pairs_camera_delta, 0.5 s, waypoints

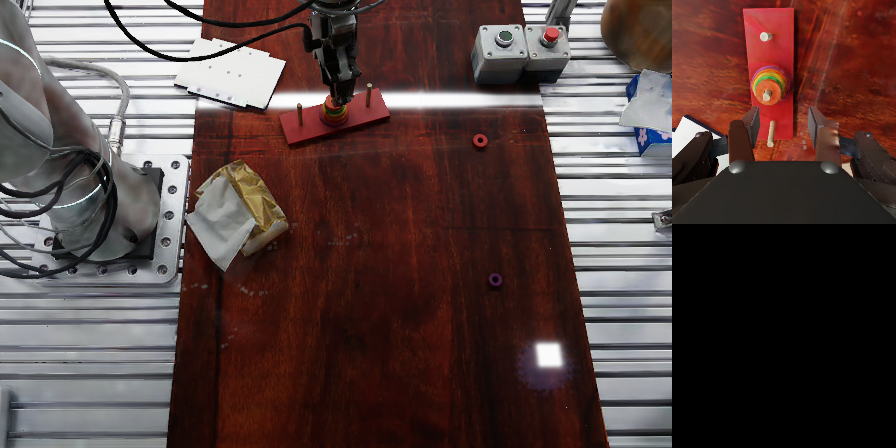R -2 -209 876, 1 37 93, 30 89 -36, 44. Camera 847, 0 -38 -93

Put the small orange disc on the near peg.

position x=-6 y=-2 z=+11 rotation rx=-0.1 ry=-0.2 rz=-0.1 grip=+1
